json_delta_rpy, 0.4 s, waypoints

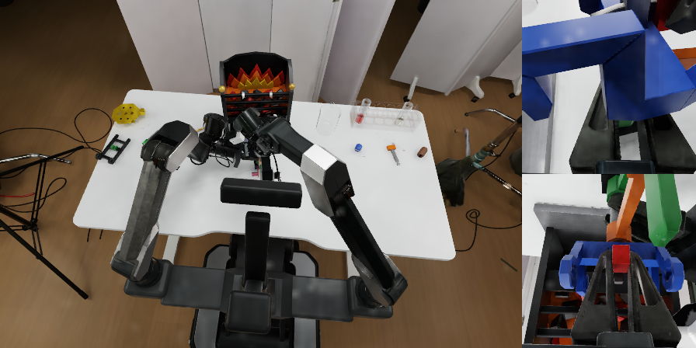R 367 23 130, 48 11 -87, -23 97 0, 12. L 390 31 67, -2 -97 -25, -100 2 -2, 17. Camera -163 -15 902, 50 3 -87, 8 -100 1

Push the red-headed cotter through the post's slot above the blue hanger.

{"right": {"position": {"x": -4.5, "y": -1.4, "z": 11.6}, "rotation": {"roll": 0.1, "pitch": -0.3, "yaw": -0.2}, "grip": 0.28}, "left": {"position": {"x": -1.0, "y": -1.0, "z": 0.2}, "rotation": {"roll": 0.0, "pitch": 0.1, "yaw": -0.4}, "grip": 0.00}}
